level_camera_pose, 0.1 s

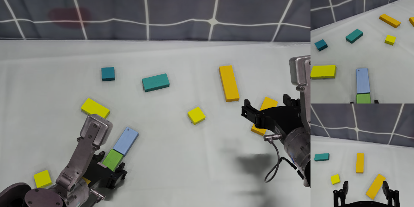R 214 693 345, -13 60 79, 99 2 15, 71. L -97 830 272, 35 72 60, 86 0 -50, 43. Camera 852, 0 90 45, 100 0 0
R554673336487560579599502515071 L476707318535572560586500450043

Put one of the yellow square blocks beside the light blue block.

L476708318535572560587500450047
